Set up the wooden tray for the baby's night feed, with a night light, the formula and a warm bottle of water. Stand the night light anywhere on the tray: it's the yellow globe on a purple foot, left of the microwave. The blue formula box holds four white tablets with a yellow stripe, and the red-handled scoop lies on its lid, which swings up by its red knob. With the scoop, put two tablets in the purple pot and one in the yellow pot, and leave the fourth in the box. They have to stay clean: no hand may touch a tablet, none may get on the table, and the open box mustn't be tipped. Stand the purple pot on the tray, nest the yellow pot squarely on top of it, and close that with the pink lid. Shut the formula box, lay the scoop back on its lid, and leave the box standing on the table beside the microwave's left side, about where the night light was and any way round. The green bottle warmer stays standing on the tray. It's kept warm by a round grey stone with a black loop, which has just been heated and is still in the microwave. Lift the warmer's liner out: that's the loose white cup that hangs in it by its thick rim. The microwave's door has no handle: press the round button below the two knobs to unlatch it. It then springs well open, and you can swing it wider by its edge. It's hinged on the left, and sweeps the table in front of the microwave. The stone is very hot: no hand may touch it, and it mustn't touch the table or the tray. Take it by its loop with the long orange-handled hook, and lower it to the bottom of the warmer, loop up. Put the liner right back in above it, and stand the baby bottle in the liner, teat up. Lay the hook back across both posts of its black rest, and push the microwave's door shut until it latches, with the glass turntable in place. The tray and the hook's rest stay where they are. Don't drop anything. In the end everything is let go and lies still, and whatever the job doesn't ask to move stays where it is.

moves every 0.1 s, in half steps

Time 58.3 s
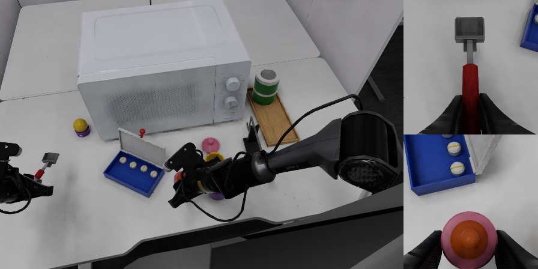C554 R485684346455582536563501577046 L401666336506585553599501486014

R495492505
R495492505
R495492505
R495492505
R495492505
R493492505
R493492503
R493492503
R493492503
R493492505
R493492503
R495492503
R495494503
R495492503
R495492503
R493492503
R495492503
R495492503
R495492503
R495492503
R495494503
R496476501
R496460501
R499420504
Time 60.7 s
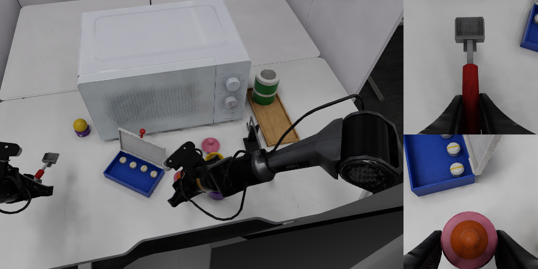C554 R485682346456582536564501577046 L401666336506585553599501486014

R503384507
R535376518
R566388528502502502500
R579418534
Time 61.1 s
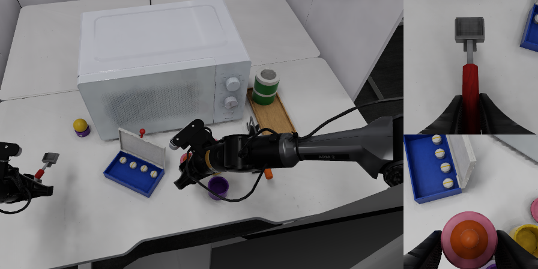C554 R490667349456582536565501576046 L401666336506585553599501486014

R579440534502502500500
R574456529502502502500
R550470515
R550472517
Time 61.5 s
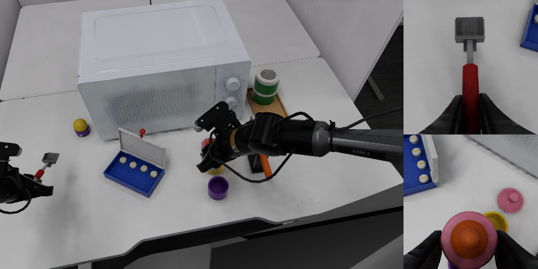C554 R504659355458583538568501574046 L401666336506585553599501486014

R557472522504500503500
R568468528
R549474521
R549478521503500505500
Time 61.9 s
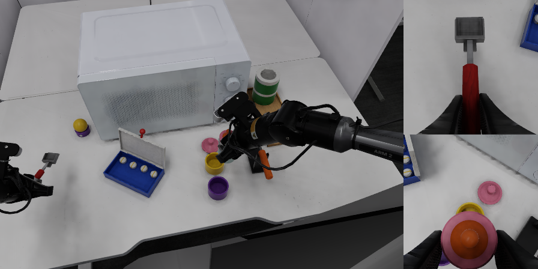C554 R514656359460583538568500573046 L401666336506585553599501486014

R557480524
R570480530503502505500
R547482520
R547486520506500503500
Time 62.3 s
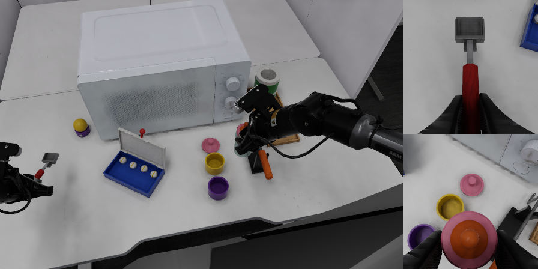C554 R525654363460584538570501572046 L401666336506585553599501486014

R556486526505502505500
R571488533505502505500
R549488523506500503500
R547488522506500503500
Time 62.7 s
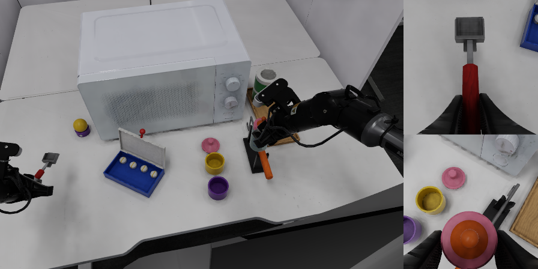C554 R535654367461584538570501571046 L401666336506585553599501486014

R556488526505504505500
R571490533505504505500
R549488525508502503500
R549490525506500503500
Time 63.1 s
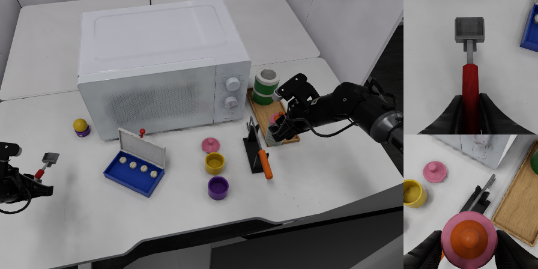C554 R546654371461583539572501569046 L401666336506585553599501486014

R556490528506502503500
R571490535506504503500
R547488531506502503500
R547490533506502501500
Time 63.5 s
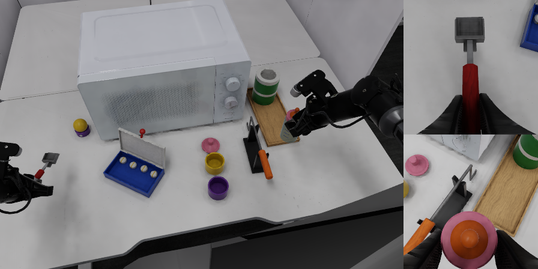C554 R556655374462583540573501568046 L401666336506585553599501486014

R557494534506502503500
R570498539506504503500
R549494531506502501500
R547500531506502501500
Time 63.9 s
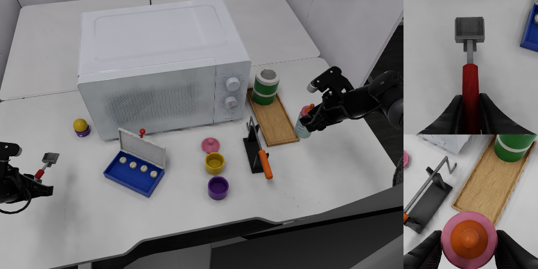C554 R567656379463584541575500567046 L401666336506585553599501486014

R555506532506504503500
R567512536506504503500
R548506529506502503500
R546508530506502503500
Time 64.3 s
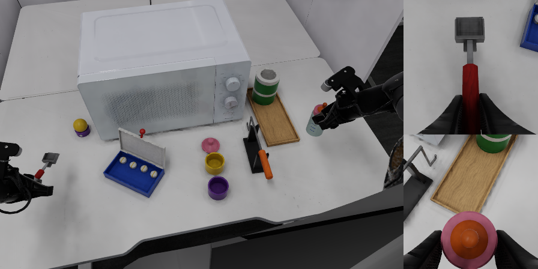C554 R577659383464583542576500565046 L401666336506585553599501486014

R551516531506502503500
R565522536506504503500
R546514528506502501500
R546516528506504501500
